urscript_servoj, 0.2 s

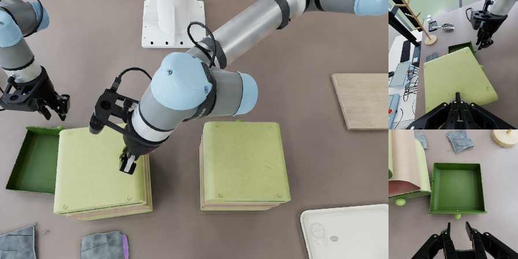R joints 42 -84 107 -72 106 67, 471 -374 89, 20 -2 -98, -12 -99 0, 44. L joints -46 -163 -47 -127 -129 31, 663 -118 242, 5 -45 -89, -96 22 -16, 0. Camera 850 8 806, -41 6 -91, 5 100 4
servoj([0.7244, -1.4578, 1.8625, -1.2489, 1.8569, 1.1759]) # right
rq_move(128) # right
servoj([-0.8107, -2.8486, -0.8276, -2.2209, -2.2494, 0.5371]) # left
rq_move(254) # left

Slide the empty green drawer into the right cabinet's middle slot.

servoj([0.7244, -1.4648, 1.8617, -1.2465, 1.8558, 1.1795]) # right
rq_move(126) # right
